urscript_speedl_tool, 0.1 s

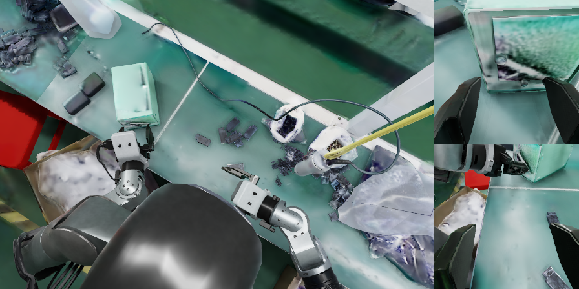R 4 627 49, -83 34 45, 48 0 88, 62. L -202 692 188, -11 39 91, 99 1 11, 57. Camera 728, 0 98 21, 100 0 0

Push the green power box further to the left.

speedl(in_tool([0.000, 0.000, 0.000, 0.00, 0.00, 0.00]), a=5) # right
rq_move(61) # right
speedl(in_tool([0.035, -0.013, 0.051, -0.36, 0.04, 0.18]), a=5) # left
rq_move(81) # left
